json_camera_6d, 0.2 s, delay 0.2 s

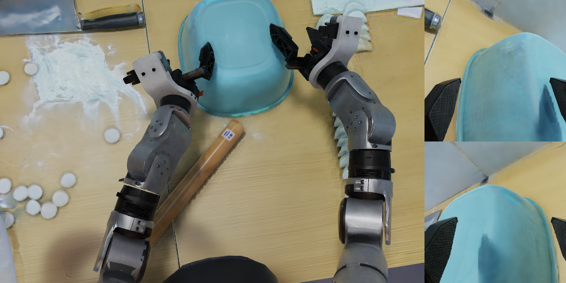R 132 -183 925, -46 -72 51, 78 -6 62, 82. L -44 -145 937, 13 -79 60, 82 -25 -51, 81. Camera 967, 0 -23 -97
{"right": {"position": [0.132, -0.183, 0.925], "rotation": [0.418, -0.687, -0.595, 0.784, -0.058, 0.618], "gripper": 0.082}, "left": {"position": [-0.044, -0.145, 0.937], "rotation": [-0.560, -0.557, -0.613, 0.818, -0.255, -0.515], "gripper": 0.081}}

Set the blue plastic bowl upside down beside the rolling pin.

{"right": {"position": [0.123, -0.179, 0.936], "rotation": [0.418, -0.686, -0.595, 0.784, -0.058, 0.618], "gripper": 0.082}, "left": {"position": [-0.034, -0.151, 0.943], "rotation": [-0.550, -0.546, -0.632, 0.823, -0.227, -0.521], "gripper": 0.081}}
